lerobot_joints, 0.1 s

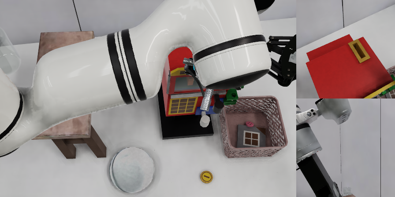R joints 28 61 -156 -75 35 -54 33, 422 -137 367, 53 84 -9, 85 -53 1, 16. L joints -91 -97 125 80 -59 -84 -56, 406 -67 322, 42 -21 -88, -45 -89 0, 26. Camera 109 81 834, 46 -6 -88, -12 -99 0
{"right_j1.pos": 28.2, "right_j2.pos": 61.3, "right_j3.pos": -155.7, "right_j4.pos": -75.0, "right_j5.pos": 35.3, "right_j6.pos": -54.2, "right_j7.pos": 33.3, "right_grip.pos": 26, "left_j1.pos": -91.4, "left_j2.pos": -97.4, "left_j3.pos": 125.0, "left_j4.pos": 79.8, "left_j5.pos": -59.0, "left_j6.pos": -84.3, "left_j7.pos": -56.3, "left_grip.pos": 42}

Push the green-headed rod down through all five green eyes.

{"right_j1.pos": 28.1, "right_j2.pos": 61.7, "right_j3.pos": -156.0, "right_j4.pos": -74.6, "right_j5.pos": 35.1, "right_j6.pos": -54.3, "right_j7.pos": 33.2, "right_grip.pos": 0, "left_j1.pos": -91.4, "left_j2.pos": -97.4, "left_j3.pos": 125.0, "left_j4.pos": 79.8, "left_j5.pos": -59.0, "left_j6.pos": -84.3, "left_j7.pos": -56.3, "left_grip.pos": 44}
